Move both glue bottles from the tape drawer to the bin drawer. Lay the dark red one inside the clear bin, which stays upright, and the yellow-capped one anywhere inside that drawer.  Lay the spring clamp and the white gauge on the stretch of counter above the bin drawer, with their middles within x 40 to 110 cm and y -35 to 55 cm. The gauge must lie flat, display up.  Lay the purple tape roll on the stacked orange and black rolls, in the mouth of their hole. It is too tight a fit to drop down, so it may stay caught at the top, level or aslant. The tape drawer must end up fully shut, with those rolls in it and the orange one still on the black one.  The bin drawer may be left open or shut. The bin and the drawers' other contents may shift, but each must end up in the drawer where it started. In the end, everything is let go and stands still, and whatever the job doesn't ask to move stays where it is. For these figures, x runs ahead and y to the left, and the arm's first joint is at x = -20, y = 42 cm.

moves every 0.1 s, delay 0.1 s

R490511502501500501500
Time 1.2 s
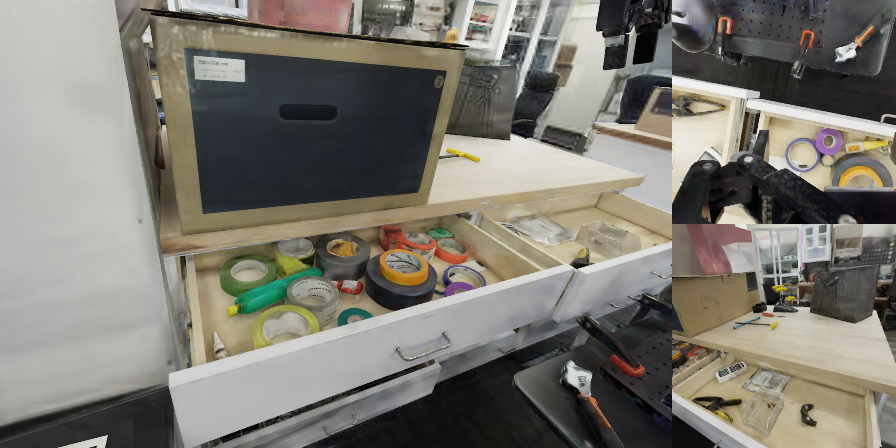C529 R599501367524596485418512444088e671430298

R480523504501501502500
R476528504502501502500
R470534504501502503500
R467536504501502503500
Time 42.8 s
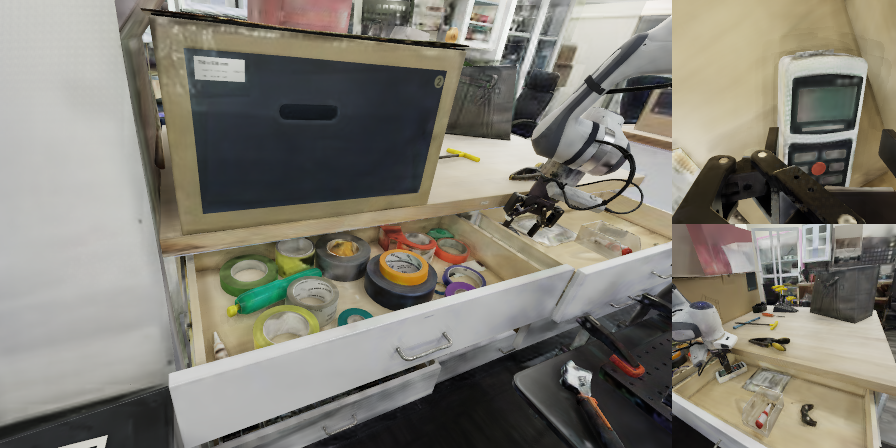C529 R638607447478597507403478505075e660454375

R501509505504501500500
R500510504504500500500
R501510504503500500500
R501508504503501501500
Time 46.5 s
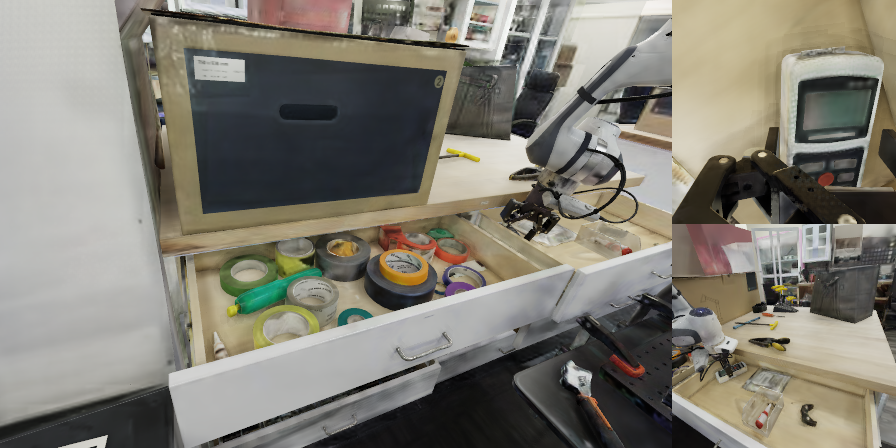C529 R638612448478597510403478505075e661457378

R504513506500497494500
R506510508500496491500
R506509510501495489500
R505508510500495488500
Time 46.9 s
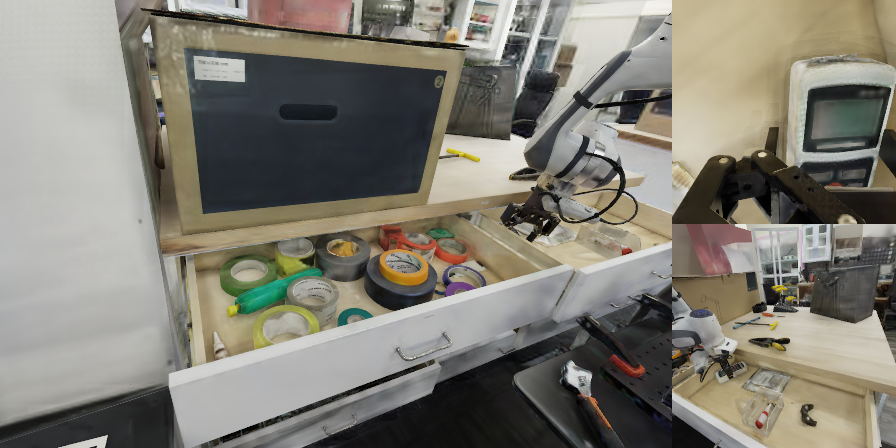C529 R639613448483598510402483502076e657458378

R506508509500495488500
R508507509500496488500
R509508509499496488500
R509508508499497491500
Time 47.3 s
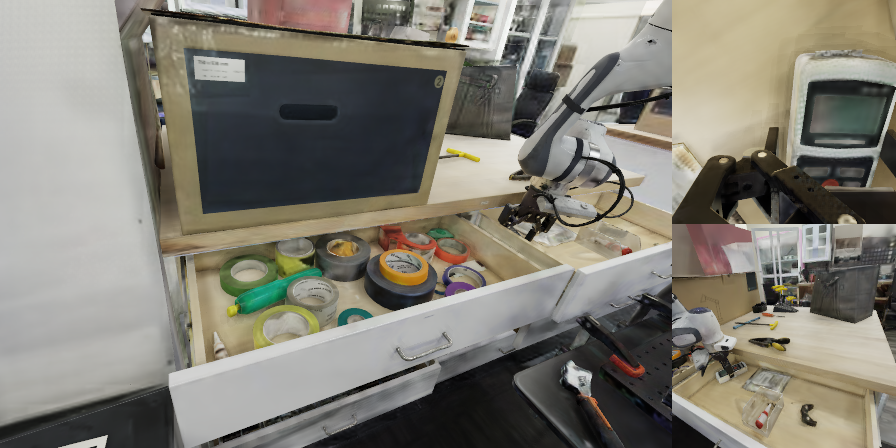C529 R640613449492599510400493498076e650458377

R508509507498498493500
R507510506498499495500
R507510506498499496500
R506510506498499497500
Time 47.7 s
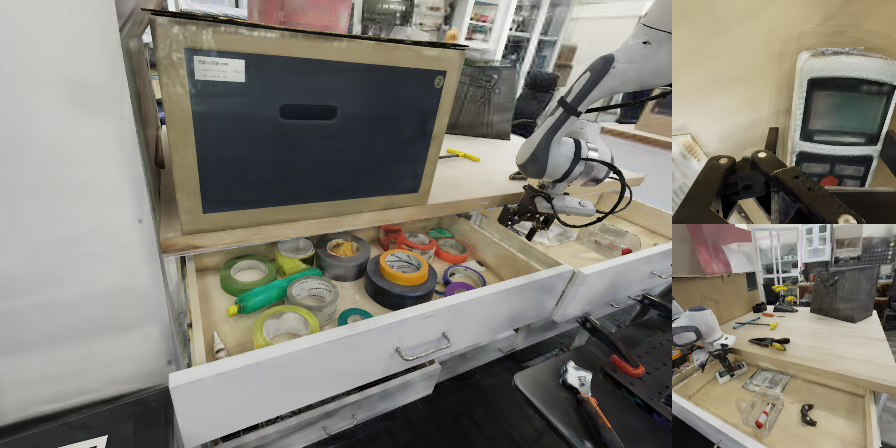C529 R641612449496599510400496496076e646458376

R505510506498499497500
R504509506
R502507505
R500505503
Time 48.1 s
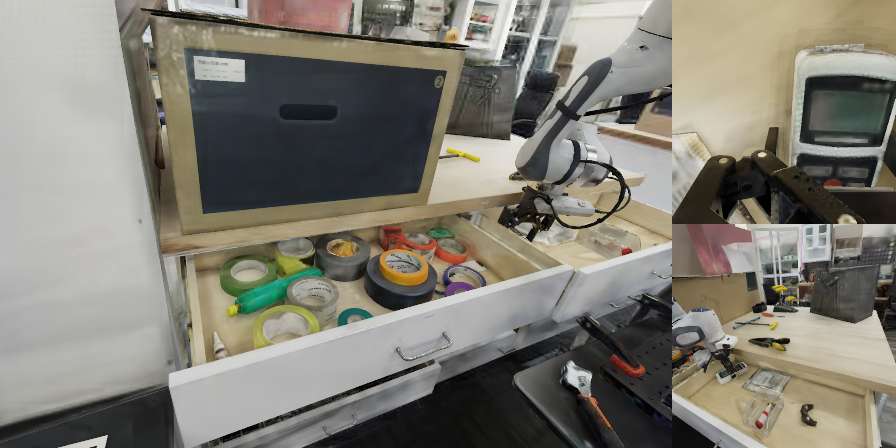C529 R642615450498600509400498496076e646460377

R499502501
R498499500
R498497500
R498496499
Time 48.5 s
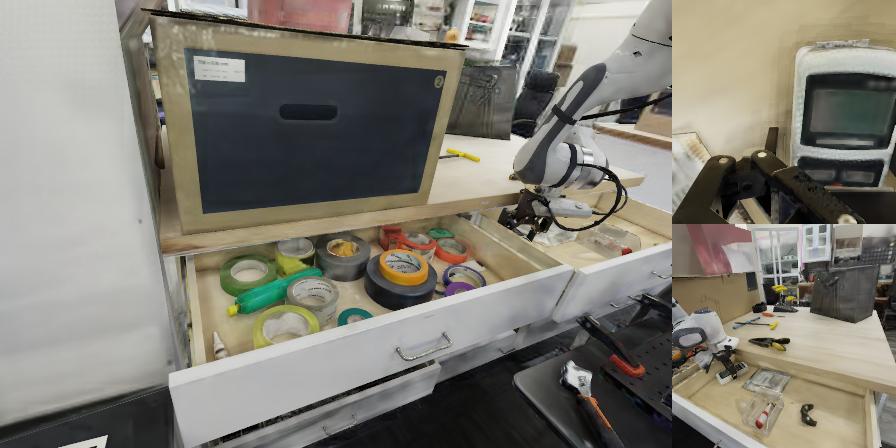C529 R642616451499600509400499496076e645461378

R498496499
R498497498
R499497498
R499497498
R499497498
R499497498
R499497498
R500498498
R500498498
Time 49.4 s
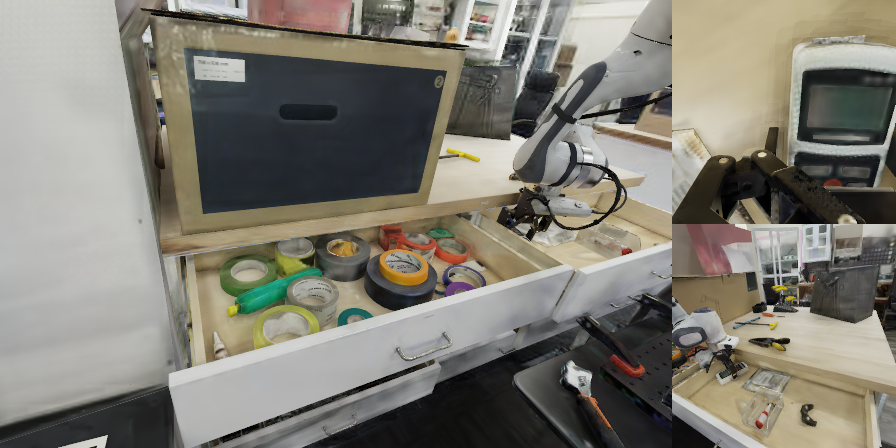C529 R642615451498600509400499496076e645461378

R500499497
R500500497
R500500498
hold
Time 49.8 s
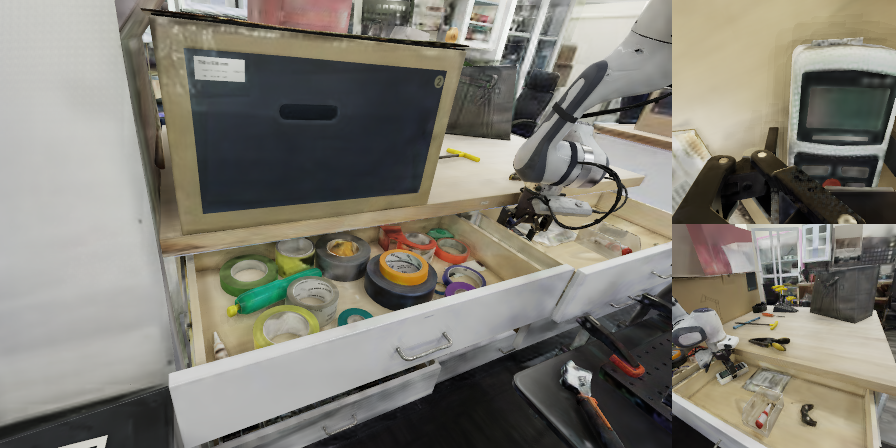C529 R642615450498600508400499496076e645461378

R500500500500500500460
R500500500500500500460
R500500500500500500460
R501501500500501500460
